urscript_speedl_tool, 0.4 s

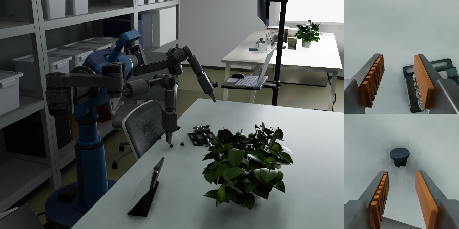R -17 766 1723, -2 99 -11, 26 -10 -96, 23. L 220 611 1914, 49 87 1, 0 1 -100, 27. Camera 805, 0 34 94, 100 0 0

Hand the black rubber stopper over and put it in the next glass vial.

speedl(in_tool([0.004, 0.000, 0.018, -0.02, 0.00, -0.09]), a=5) # right
rq_move(171) # right
speedl(in_tool([0.000, 0.000, 0.000, 0.00, 0.00, 0.00]), a=5) # left
rq_move(155) # left
